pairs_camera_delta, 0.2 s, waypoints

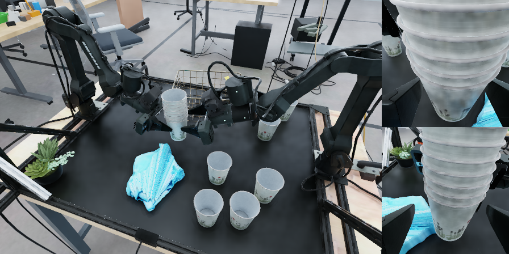R -10 -21 686, -92 12 37, 20 -66 72, 79. L -54 -14 715, 85 50 -13, -45 59 -67, 66. Camera 593, 0 -74 -67

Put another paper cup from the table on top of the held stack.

R: position x=+39 y=+30 z=-27 rotation rx=-1.1 ry=+4.1 rz=-11.3 grip=+1 | L: position x=-1 y=+2 z=+2 rotation rx=+0.3 ry=-0.1 rz=+0.4 grip=-5
